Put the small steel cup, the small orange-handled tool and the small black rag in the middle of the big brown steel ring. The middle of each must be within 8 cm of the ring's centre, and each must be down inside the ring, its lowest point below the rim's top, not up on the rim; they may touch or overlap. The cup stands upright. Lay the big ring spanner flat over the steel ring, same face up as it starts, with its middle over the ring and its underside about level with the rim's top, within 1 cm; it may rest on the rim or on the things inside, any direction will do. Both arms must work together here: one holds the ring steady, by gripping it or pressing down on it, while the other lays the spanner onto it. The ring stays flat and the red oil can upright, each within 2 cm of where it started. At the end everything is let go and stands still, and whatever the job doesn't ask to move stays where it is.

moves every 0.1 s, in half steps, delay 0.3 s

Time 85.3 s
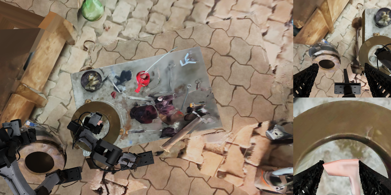C579 R419861281521586547589503455071 L342789260488589543597502523094

R517502492497502492490
R510500493
R506500496
hold
hold
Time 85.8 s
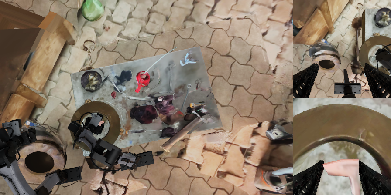C579 R422861280526584548588499453071 L342789260488589543597502523094

hold
hold
R497500501501498503514
R497500501501498503514
R496500500499498502513
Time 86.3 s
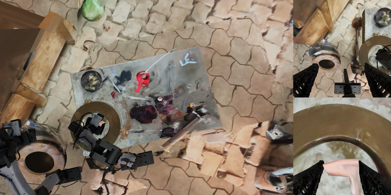C579 R422861280527584547588498453071 L342789260488589543597502523094

R496500500
R496498500
R496498500
R496472500
R496446500
R512426499499504506500
R523406498499506511500
R549412494500512515491
